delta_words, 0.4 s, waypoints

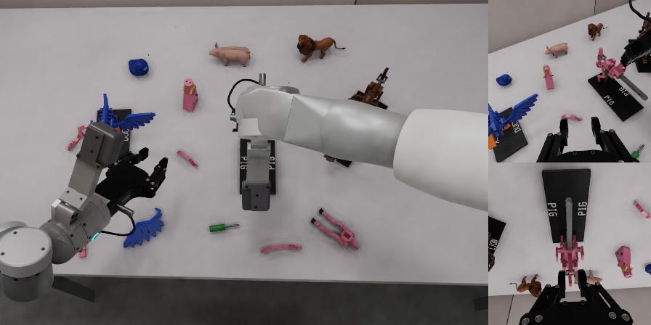R 20 700 379, 0 92 38, -100 0 1, 17. L -158 663 302, 42 49 76, 88 -1 -47, 31. Camera 848, -1 91 41, 100 1 0

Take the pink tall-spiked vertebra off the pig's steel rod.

R right 1 down 33 away 14 tipaway 0 close 1 L right 0 open 1
